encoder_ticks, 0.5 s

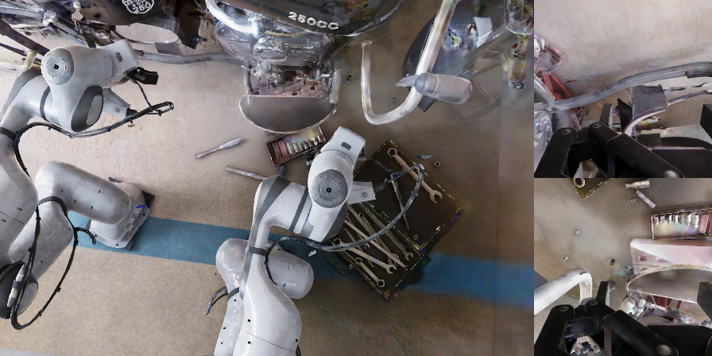R joints 5 -62 -12 -160 -12 126 -36, 355 -311 370, 46 -1 -89, -51 81 -27, 89. L joints -2 -57 2 -161 -1 128 -1, 361 253 345, 40 -4 -91, 2 100 -3, 88. Camera 76 -234 1447, 13 5 -99, 38 -93 0
2101,1344,1908,225,1914,3483,1636,89,2029,1399,2072,218,2041,3501,2040,88

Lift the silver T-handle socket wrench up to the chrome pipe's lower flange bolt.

2201,1308,1829,233,1809,3447,1302,89,1982,1510,1995,263,1979,3542,1935,83
